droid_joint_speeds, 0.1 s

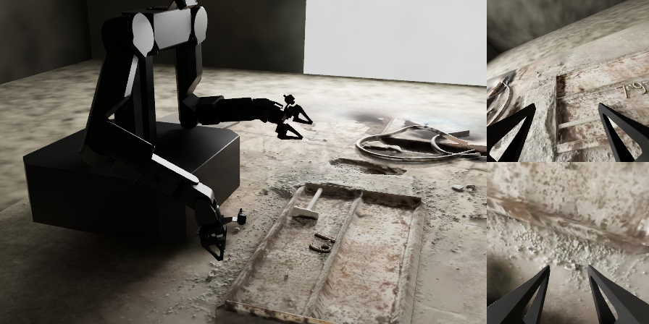R joints -13 46 50 -77 -51 -7 41, 350 -340 78, 27 8 -96, 30 -95 1, 59. L joints -4 -11 -5 105 -6 -2 -33, 442 233 296, 93 2 -37, -10 -95 -30, 99. Camera 911 -1661 879, -33 88 -34, 94 35 0

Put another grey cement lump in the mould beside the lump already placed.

[0.08, 0.01, 0.00, 0.03, 0.02, -0.01, -0.03, 0.40, 0.00, 0.00, 0.00, 0.00, 0.00, 0.00, 0.00, 0.01]
